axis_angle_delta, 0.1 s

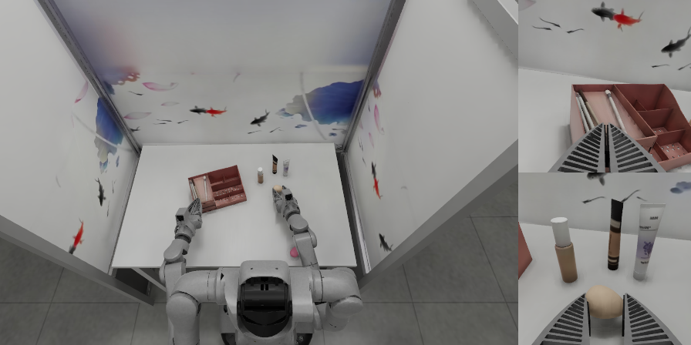R 561 -72 46, 85 22 -48, 25 -97 0, 43. L 462 317 119, 92 -8 -37, -3 -99 14, 2. Camera -183 -6 1360, 54 2 -84, 0 -100 -3

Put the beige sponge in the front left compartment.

right position: -0.1 0.1 1.9; rotation: 0.09 -1.00 0.03 1.2; gripper: 3.7
left gripper: 0.2
